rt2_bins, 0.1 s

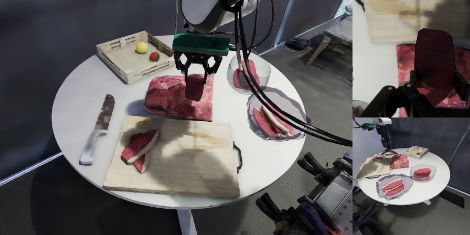R 643 74 179, -1 -1 -100, 74 67 -2, 56. Camera 227 501 606, 54 -46 -71, -62 -78 3

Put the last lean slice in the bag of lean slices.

0 129 116 128 128 128 129 178
